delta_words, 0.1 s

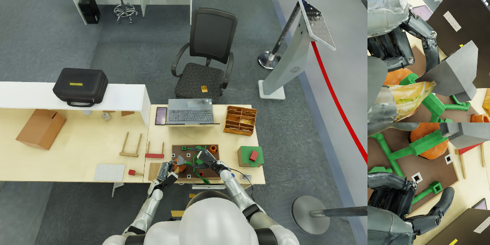R 43 1091 330, -93 36 -7, -9 -5 99, 73, tips 23 93 133, 19 172 136, 2 107 74, -20 110 78, -39 109 74. L -35 1113 298, 90 31 31, 27 15 -95, 3, tips 56 -120 108, 54 -131 125, 28 -105 68, 7 -114 72, -12 -119 68. Camera 1291, -1 89 46, 100 1 0

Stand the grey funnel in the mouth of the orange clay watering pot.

R right 20 up 21 away 7 tipnear 3 ccw 2 tipright 2 open 4t500500500i500499500m500500500 L right 3 up 4 near 3 tipaway 6 cw 6 tipleft 4 close 3t500500500
